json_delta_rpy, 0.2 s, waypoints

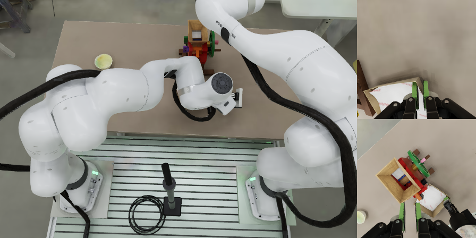R 486 -107 332, 22 7 -97, -58 -79 -19, 19. L 318 -140 29, 28 1 -96, -96 -5 -28, 13. Camera -204 -17 1076, 38 0 -92, 4 -100 1

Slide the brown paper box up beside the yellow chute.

{"right": {"position": {"x": -0.2, "y": -0.1, "z": 0.1}}, "left": {"position": {"x": -3.3, "y": 7.4, "z": 1.0}, "rotation": {"roll": 0.1, "pitch": -0.1, "yaw": 2.6}, "grip": 0.14}}
